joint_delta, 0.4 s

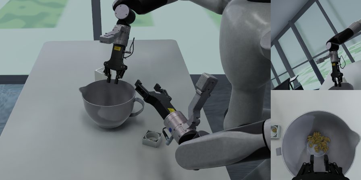R joints 94 59 -101 -98 60 42 35, 466 -153 169, 22 48 -85, 91 -42 0, 24. L joints -63 85 99 -111 -43 -55 -10, 355 155 308, 40 -89 22, -77 -46 -44, 68. Camera 437 1034 806, -4 -87 -50, -100 5 0

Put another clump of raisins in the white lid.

R519426459574401431621507 L500500500500500500500501
